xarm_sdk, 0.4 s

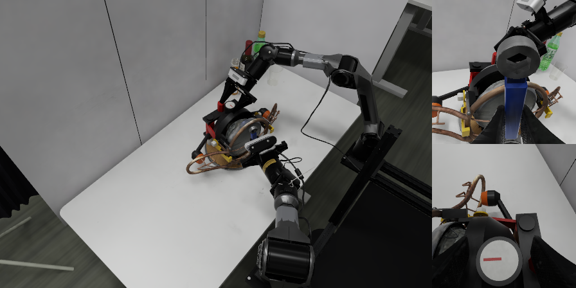R 439 -6 228, 12 78 -61, 98 -18 -4, 61. L 251 86 266, 81 -51 -29, -46 -86 23, 15. Camera -79 637 1054, 41 -46 -79, -74 -67 0
right.set_servo_cartesian([438.6, -6.0, 227.6, -176.0, -52.3, 76.3])
right.set_gripper_position(519)
left.set_servo_cartesian([250.7, 86.3, 266.1, 142.1, -68.5, 7.6])
left.set_gripper_position(126)

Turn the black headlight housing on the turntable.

right.set_servo_cartesian([439.7, -7.5, 230.9, -176.8, -52.4, 57.6])
right.set_gripper_position(528)
left.set_servo_cartesian([250.7, 86.3, 266.2, 141.8, -68.5, 7.8])
left.set_gripper_position(0)
